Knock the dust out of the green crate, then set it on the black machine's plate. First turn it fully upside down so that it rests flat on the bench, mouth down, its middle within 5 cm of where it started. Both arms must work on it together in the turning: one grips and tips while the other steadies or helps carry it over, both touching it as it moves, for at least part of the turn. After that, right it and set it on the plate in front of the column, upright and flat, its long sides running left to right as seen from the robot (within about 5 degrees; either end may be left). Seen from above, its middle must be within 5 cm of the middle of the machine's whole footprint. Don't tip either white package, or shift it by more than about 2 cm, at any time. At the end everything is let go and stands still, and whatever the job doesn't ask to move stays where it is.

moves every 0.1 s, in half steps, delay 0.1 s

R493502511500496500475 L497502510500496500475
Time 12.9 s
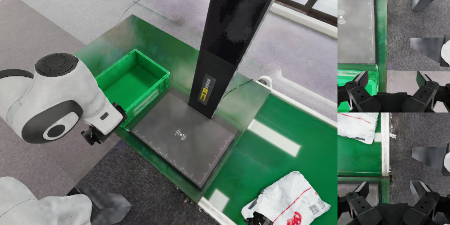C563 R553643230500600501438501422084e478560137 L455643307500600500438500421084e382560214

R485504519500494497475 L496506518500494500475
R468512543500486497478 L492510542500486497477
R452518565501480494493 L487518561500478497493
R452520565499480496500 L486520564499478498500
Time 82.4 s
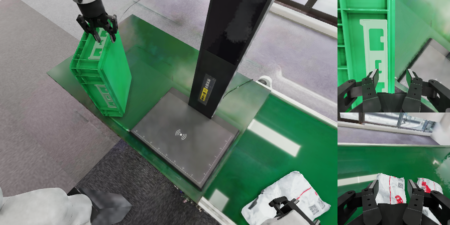C563 R606645246581550531548474416052e513557138 L446616392503600500600497493050e407559277

L502518503
L502512503
L502506503
hold
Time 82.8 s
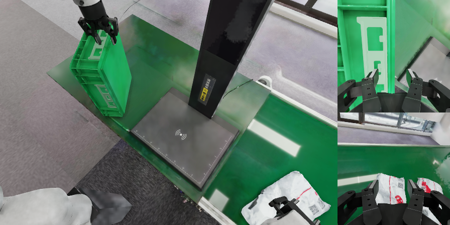C563 R606645246581550531548474416052e513557138 L446619392504600499600496493050e407559278

L501496502
L500494503
L500494503
L500494503
L495486504
L489478506
L479464509502498499500
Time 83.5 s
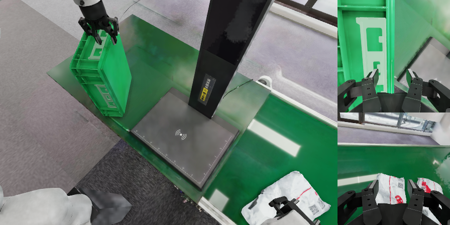C563 R606645246581550531548474416052e513557138 L446618392504600500600496494050e407559278

L468454507501500494500
L458456505496500482500
L448460502495502471500
L440472501495504461500
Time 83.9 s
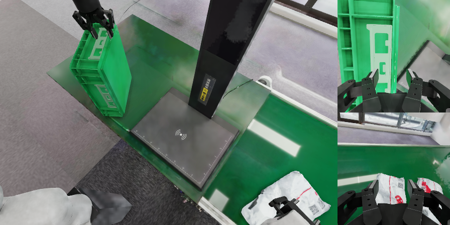C563 R606645246581550531548474416052e513557138 L443612395512599500599488496050e405559278

L435480498496506455500
L435486495496506452500
L440490491497506451500
L443492489497506451500
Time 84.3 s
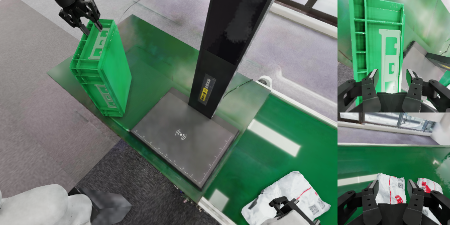C563 R606645246581550531548474416052e513557138 L434608397537593499593463497050e400559278

L446496486497506451500
L446496486496506450500
L449498489498506448500
L451502493498506448500
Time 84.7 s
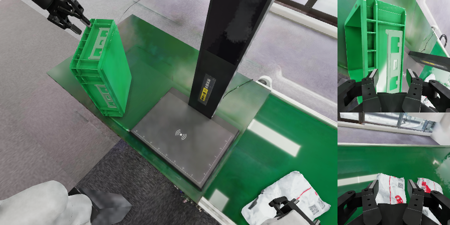C563 R606645246581550531548474416052e513557138 L425605396563578498578437498050e394560278

L454508496499506447500
L456520496498508446500
L461528495498508446500
L464538495498506446500
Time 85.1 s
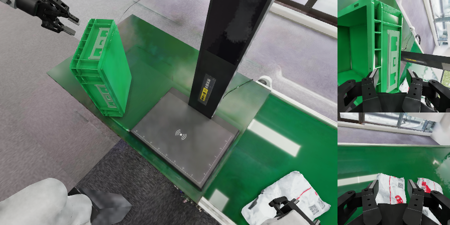C563 R606645246581550531548474416052e513557138 L419606396579561497561421499050e389562281

L468542495500506444500
L469544493500506444500
L468542492500506444500
L478530492501504459500
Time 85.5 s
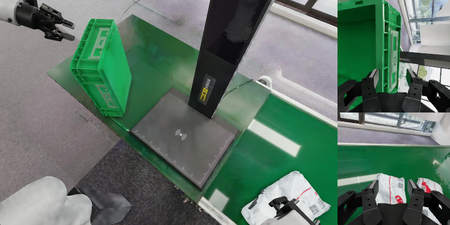C563 R606645246581550531548474416052e513557138 L414612397593538496538407500050e381567285

L479526493502504463500
L481520492503504465500
L484516489503504465500
L487512490505504474500
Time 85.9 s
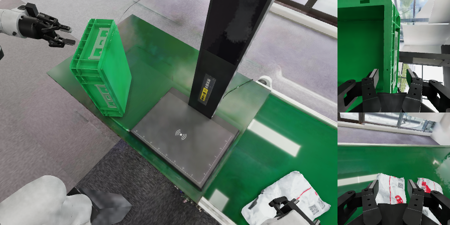C563 R606645246581550531548474416052e513557138 L411616397598521496521402501050e376571288

L487512490504504476500
L487510490503504478500
L487508490504504476500
L485510491504502476500
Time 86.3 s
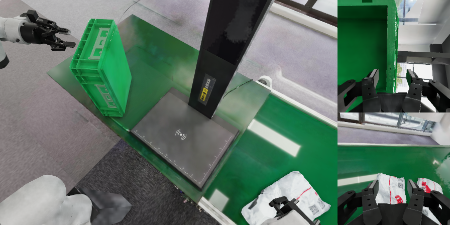C563 R606645246581550531548474416052e513557138 L409618397599512495512401502050e373574290

L485510491504502476500
L487510490503502478500
L491504489505504484500
L495500491506504488500
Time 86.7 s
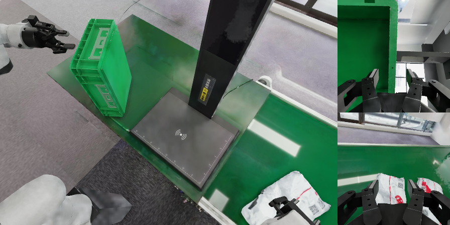C563 R606645246581550531548474416052e513557138 L407620397600504496504400503050e370577292

L498496491505502491500
L498492491505502494500
L498492491505502494500
L498494491505502494500
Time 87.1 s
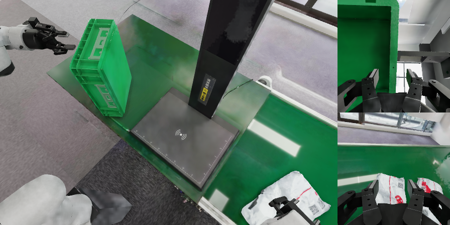C563 R606645246581550531548474416052e513557138 L407620397600502495502400502050e370577292

L497496492505502494500
L498500494
L499502496
hold
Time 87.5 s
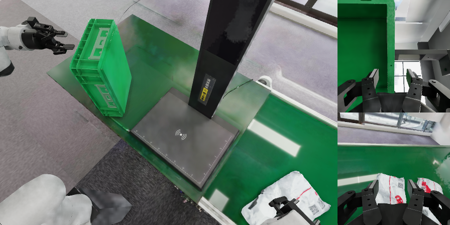C563 R606645246581550531548474416052e513557138 L407619396600500494500400500050e369578292

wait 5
L506500501
L512500499
L529500498500502503500
L543502497
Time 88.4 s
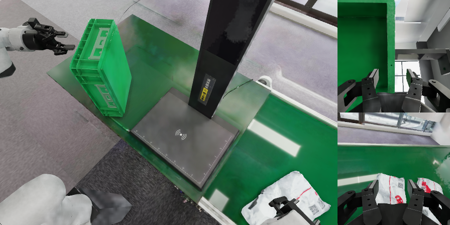C563 R606645246581550531548474416052e513557138 L409619396600498493498400500050e369578292

L558504496
L562504498501502504500
L560506499
L543504500499498506500
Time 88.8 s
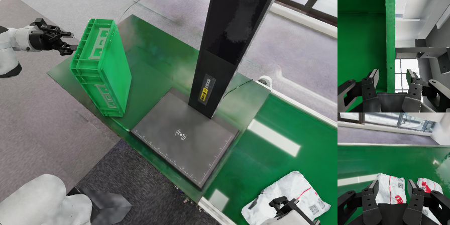C563 R606645246581550531548474416052e513557138 L415620395600497491497400500050e370577293

L533504500501498507500
L527504499501496507500
L526504500501496507500
L527504502501496507500
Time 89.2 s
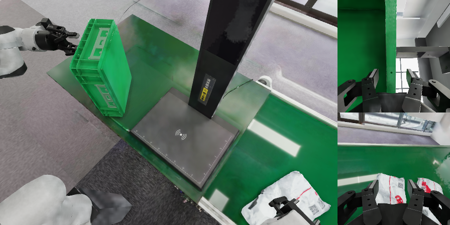C563 R606645246581550531548474416052e513557138 L419620395599497490497400500050e372577293

L527504502501498507500
L527504502501498507500
L527504502501498507500
L521504501501496507500
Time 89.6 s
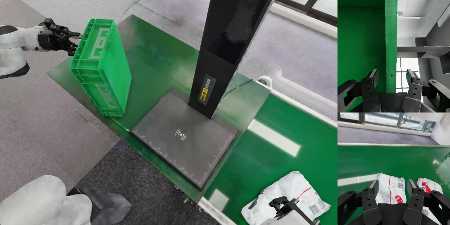C563 R606645246581550531548474416052e513557138 L423620394599497489497400500050e373576293

L517504502501496507500
L510504503501496507500
L507502502501496507500
L507502502501496507500
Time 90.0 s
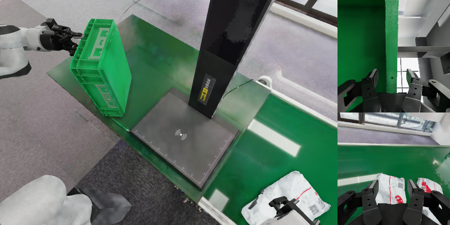C563 R606645246581550531548474416052e513557138 L424620394599497489497400500050e374576293

L507502502501496507500
L507502502501496504500
L506502501
hold
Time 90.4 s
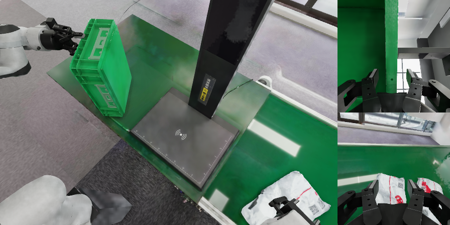C563 R606645246581550531548474416052e513557138 L425620395600500491500400500050e375575292

hold
L496504501
L496502501
hold
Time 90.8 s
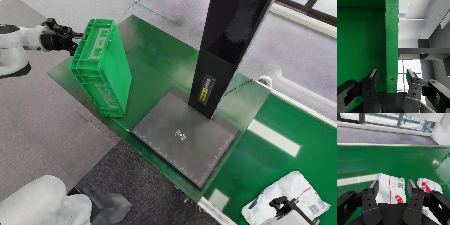C563 R606645246581550531548474416052e513557138 L424620395600500491500400500050e375574292

hold
hold
hold
L500498500500500500460
L500498500500500500460
